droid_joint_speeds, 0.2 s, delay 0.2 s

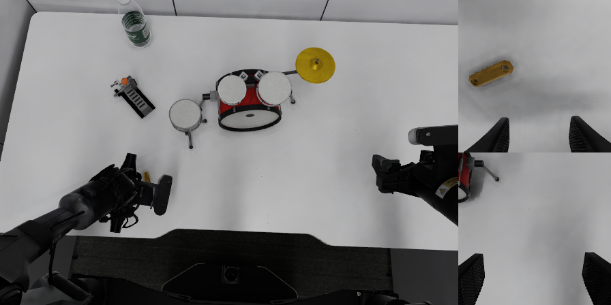R joints 10 60 -55 0 55 0, 268 -265 274, 56 11 -82, 16 -99 -2, 76. L joints -29 88 -34 21 39 52, 214 254 48, 9 18 -98, -99 10 -8, 45. Camera 100 16 864, 27 2 -96, 6 -100 0

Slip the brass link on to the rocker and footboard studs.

[0.00, 0.00, 0.00, 0.00, 0.00, 0.00, 0.24, -0.20, -0.03, 0.06, 0.34, -0.05, 0.20, 0.54]
